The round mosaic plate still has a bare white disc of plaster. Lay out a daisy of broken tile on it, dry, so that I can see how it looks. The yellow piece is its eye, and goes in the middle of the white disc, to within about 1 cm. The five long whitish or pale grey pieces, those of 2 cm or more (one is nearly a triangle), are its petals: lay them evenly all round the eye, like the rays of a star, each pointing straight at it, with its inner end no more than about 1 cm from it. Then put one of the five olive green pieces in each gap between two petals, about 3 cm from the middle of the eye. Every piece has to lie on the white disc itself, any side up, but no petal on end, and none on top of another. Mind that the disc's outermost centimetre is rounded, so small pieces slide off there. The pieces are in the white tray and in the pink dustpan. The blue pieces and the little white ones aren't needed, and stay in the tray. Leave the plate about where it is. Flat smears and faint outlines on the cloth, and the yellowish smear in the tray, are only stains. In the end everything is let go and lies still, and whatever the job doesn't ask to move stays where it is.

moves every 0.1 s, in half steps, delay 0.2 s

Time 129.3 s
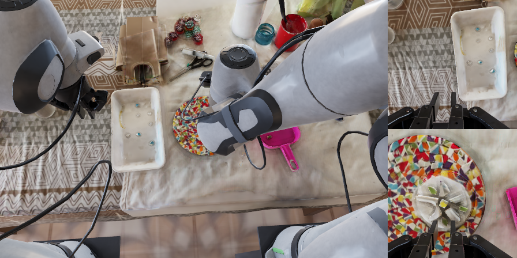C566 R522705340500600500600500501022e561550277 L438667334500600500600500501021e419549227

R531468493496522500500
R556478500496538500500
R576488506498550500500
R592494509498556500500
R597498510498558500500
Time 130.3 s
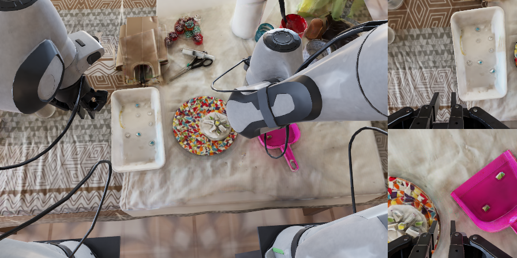C566 R544699345500600500591500458022e569548270 L438667334500600500600500501021e419549227

R595500516500558500500
R597502518500558500500
R594504520500558500500
R583524519500556500500
R566540519500552500500
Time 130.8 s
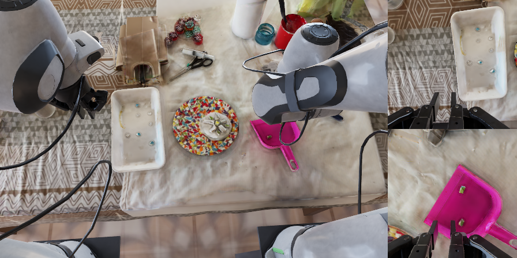C566 R561699349500600500571500430022e572548270 L438667334500600500600500501021e419549227

R546546519500542498500
R529554515500534500500
R516558516500528500500
R511546515500520500500
R507544515500514500500
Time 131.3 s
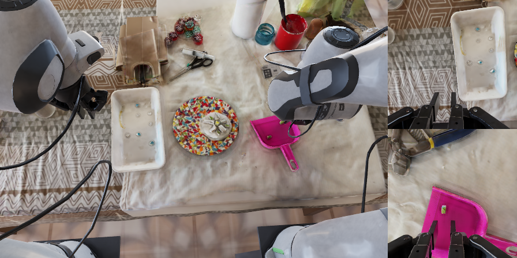C566 R572703350500600500551500414022e573549274 L438667334500600500600500501021e419549227

R504540517500510500500
R502536516500508500500
R503534514500508500500
R501534514500506502500
R501532514500506502500
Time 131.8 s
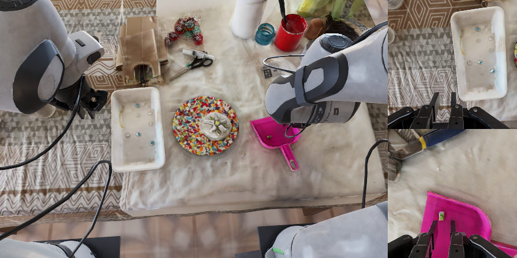C566 R573708350501600500547499412022e572550280 L438667334500600500600500501021e419549227

R499528514
R499522514
R499518512
R501516512
R501516512
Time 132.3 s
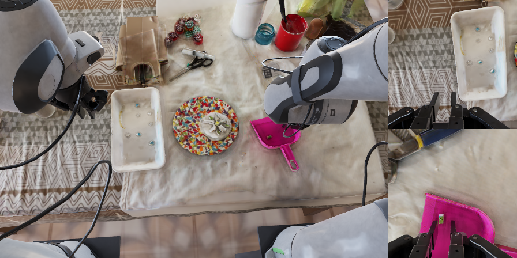C566 R573710350501600499545499411022e572551284 L438667334500600500600500501021e419549227

R501514510
R503516506
R502514504
R502512502
R500510500
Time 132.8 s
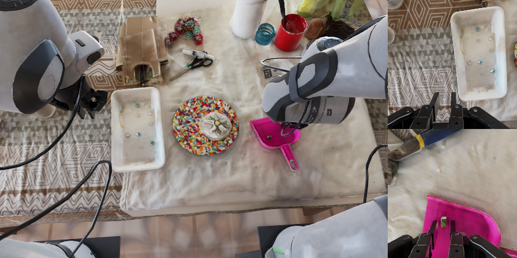C566 R573712352500600499544499410022e571552286 L438667334500600500600500501021e419549227

R500506500
hold
hold
hold
R500496500
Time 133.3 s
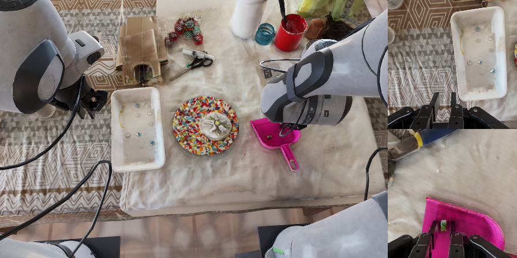C566 R573715352500600499544499410022e571553289 L438667334500600500600500501021e419549227

R500496500
R500496498
R500496498
R500496498
R500496498
R498496498
R498496498
R498496498
R500496498
R500496498
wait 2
R500500496
R500500496
R501500494
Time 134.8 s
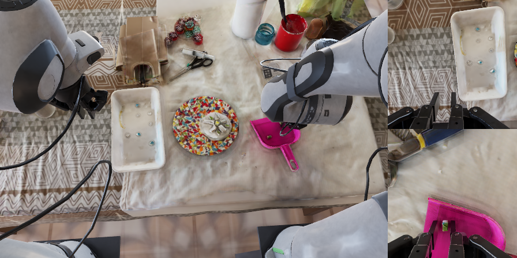C566 R573714352500600500545500410022e571553289 L438667334500600500600500501021e419549227

R500500496
hold
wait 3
R500500500500500500479
R500500500500500500479
R500500500500500500483
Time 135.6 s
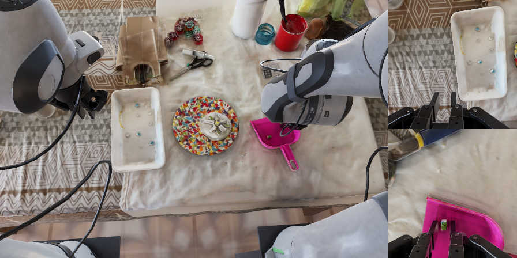C566 R573714352500600500545500410020e571553288 L438667334500600500600500501021e419549227

R500500500500500500493
R500500500500500500494
R500500500500500500494
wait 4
R499486494
R499474488498502500494
R499466488
R499462488
R497448490
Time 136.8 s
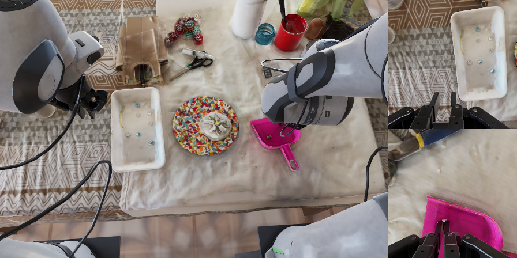C566 R573713352500600500544500410007e571553287 L438667334500600500600500501021e419549227

R497438492
R471434489498500498494
R445436488498498498494
R439452486
R421470484498498498494
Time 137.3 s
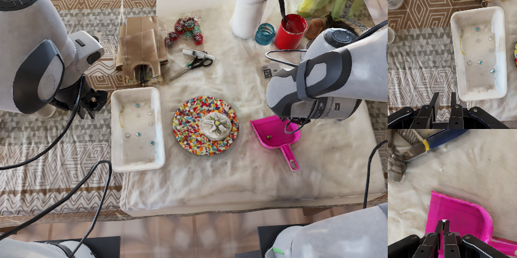C566 R571704351499600500545500411007e572549277 L438667334500600500600500501021e419549227

R413486483498498496494
R405496482496498496494
R427500486
R427502488496498496494
R423500490
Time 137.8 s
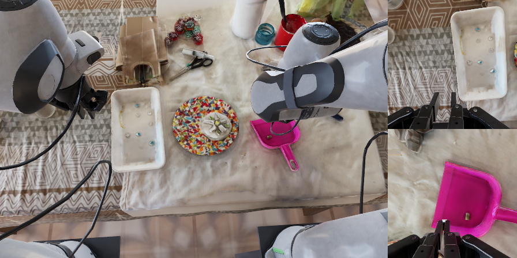C566 R557699349498600500548501412007e571548270 L438667334500600500600500501021e419549227

R410500493498500496494
R426500496
R420502500498500498494
R417502502498500498494
R403504502496498498494
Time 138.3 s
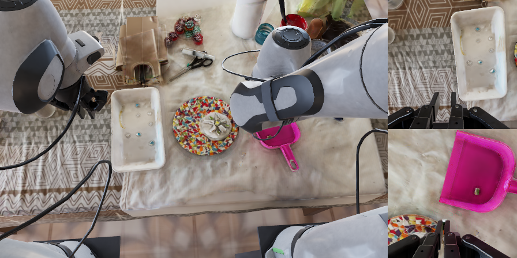C566 R543699347499600501550501414007e568548270 L438667334500600500600500501021e419549227

R419506502
R413510501
R411514501494500495494
R405514500496500496494
R423514502496500496494
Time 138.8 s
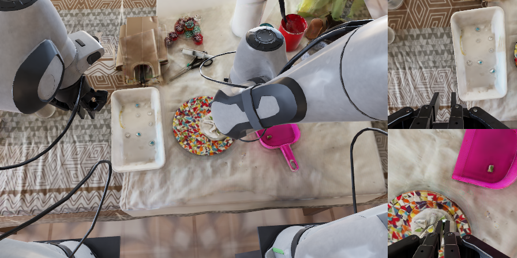C566 R530697346498600502553502415007e566548270 L438667334500600500600500501021e419549227

R431516503496500496494
R441516506496500496494
R449516507496500496494
R459520506496500496494
R471522505497500494494
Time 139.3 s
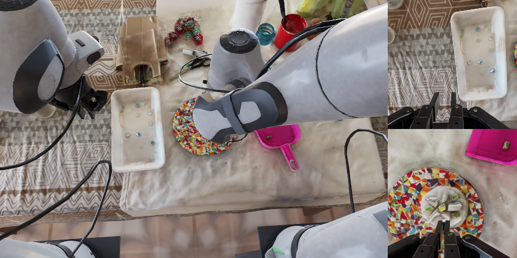C566 R518697345498600502555503416007e563549273 L438667334500600500600500501021e419549227

R479530506497502494494
R483534506496502496494
R483534508496502496494
R483534510
R483534512
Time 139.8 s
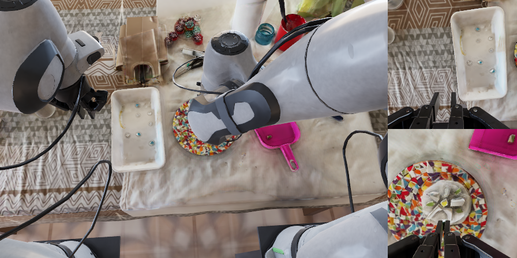C566 R516700344499600500556501417007e561550275 L438667334500600500600500501021e419549227

R482532514
R482528514
R482522514
R484518514
R484516516
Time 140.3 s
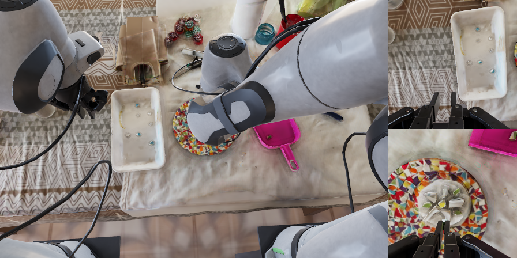C566 R516703343499600499556499417007e560551278 L438667334500600500600500501021e419549227

R484516516
R485514513
R489518509
R493518505
R500512502
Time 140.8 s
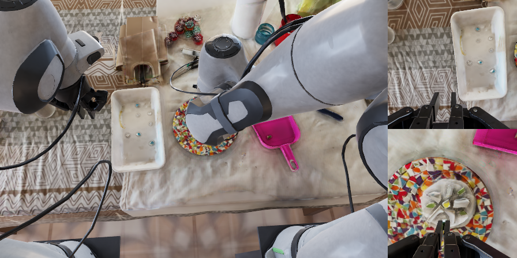C566 R514704345500600500555500417007e559552280 L438667334500600500600500501021e419549227

R502506500
hold
R502496500
R502494500
R502494500
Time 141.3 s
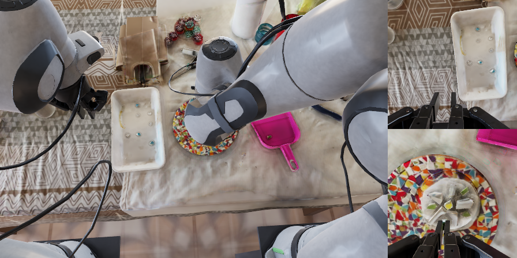C566 R514707345500600499555499416007e557553283 L438667334500600500600500501021e419549227

R502494498
R502494498
R502494498
R502494498
R502494498
R502494498
R502494498
R502496496
R505498494
R505500494
R505500494
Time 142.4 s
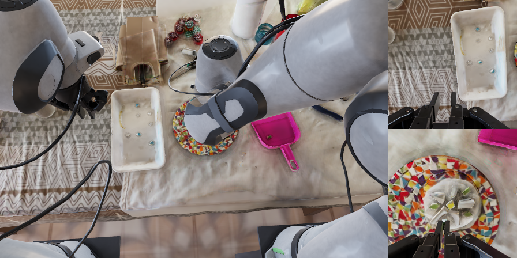C566 R513706346500600500555500416007e557553283 L438667334500600500600500501021e419549227

R505500494
R502500496
hold
hold
hold
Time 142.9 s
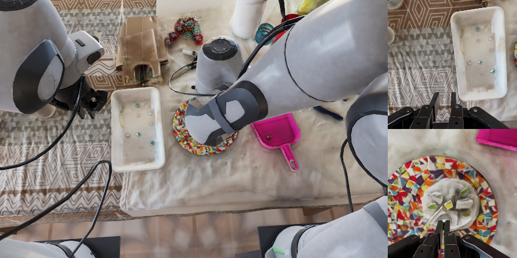C566 R514706345500600500555500416007e558552282 L438667334500600500600500501021e419549227

hold
R500500500500500500514
R500500500500500500513
R500500500500500500512
hold
hold
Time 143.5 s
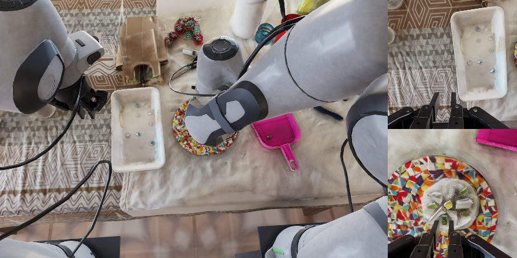C566 R514706345500600500555500416019e558552282 L438667334500600500600500501021e419549227

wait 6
R505488492
R509474487498500498500
R509466487
R507462489
R523466490498502500500
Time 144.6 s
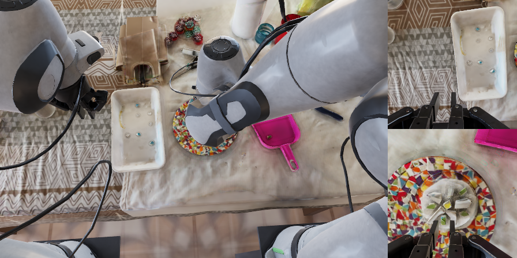C566 R515705345501600500555500416020e558552281 L438667334500600500600500501021e419549227

R541472488498506500500
R568482487498508502500
R588488487498510502500
R602492486498508502500
R577494490498506504500
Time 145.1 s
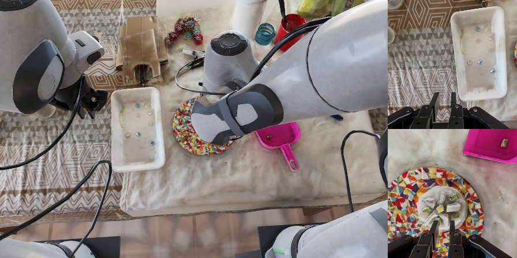C566 R520700344502600500552499415020e562549275 L438667334500600500600500501021e419549227

R575496492
R577496492500504504500
R589498493500506504500
R571498497
R575498498502504504500
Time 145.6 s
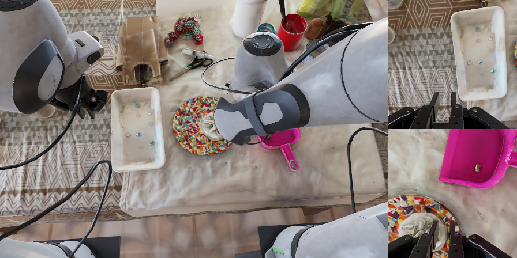C566 R536699342502600499547498412020e567548270 L438667334500600500600500501021e419549227

R577498498504504504500
R589500497504504504500
R572500501504502504500
R570518501506504503500
R562530502506504503500
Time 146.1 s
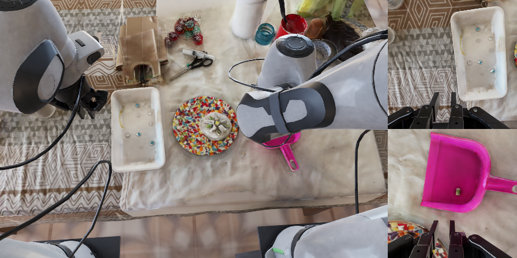C566 R551700340502600497543497410020e570547266 L438667334500600500600500501021e419549227

R562540502504504502500
R552548505
R539552510502502500500
R525544513
R515544514
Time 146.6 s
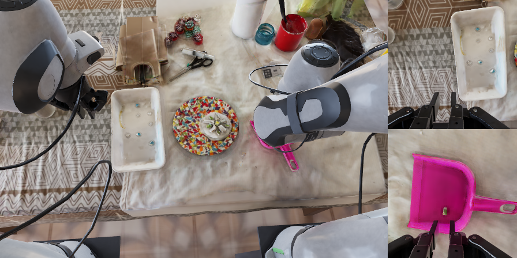C566 R560703338500600499538499408020e572547267 L438667334500600500600500501021e419549227

R511540513
R511534515
R509534515
R508532517
R508530517
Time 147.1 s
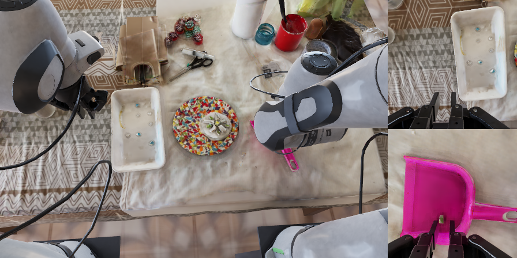C566 R562708338501600499538499407020e571548273 L438667334500600500600500501021e419549227

R508526517
R506520519
R506516519
R506514521
R506512521
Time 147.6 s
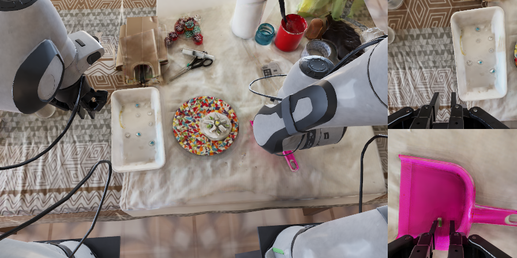C566 R562711337501600499538498407020e570549276 L438667334500600500600500501021e419549227

R506512521
R506516517
R503518512
R501518506
R498516504
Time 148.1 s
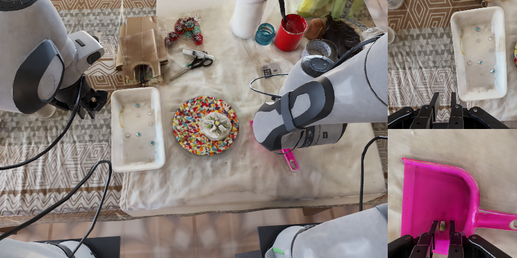C566 R563712339500600500538500408020e570550279 L438667334500600500600500501021e419549227

R498510502
R498504502
hold
hold
hold
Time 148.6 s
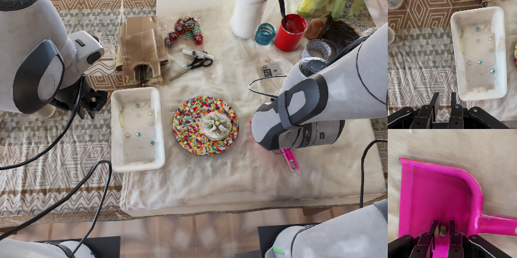C566 R563714340501600499538499408020e569551282 L438667334500600500600500501021e419549227

hold
hold
hold
R500500500502500500481
R500500500500500500481
